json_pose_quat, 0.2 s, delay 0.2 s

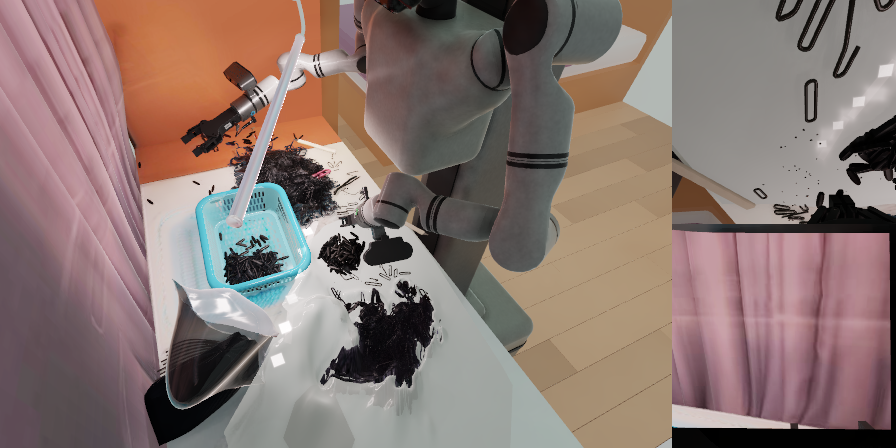R 417 -338 132, 92 23 -30, 24 -97 0, 62. L 110 -37 12, -10 -64 -76, 99 -16 0, 4. Camera 432 568 707, -29 -63 -72, -91 41 1
{"right": {"position": [0.417, -0.338, 0.132], "rotation": [0.072, -0.801, -0.099, -0.585], "gripper": 0.062}, "left": {"position": [0.110, -0.037, 0.012], "rotation": [0.223, 0.715, 0.609, -0.260], "gripper": 0.004}}

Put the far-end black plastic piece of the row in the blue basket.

{"left": {"position": [0.111, -0.039, 0.035], "rotation": [0.221, 0.717, 0.606, -0.262], "gripper": 0.000}}
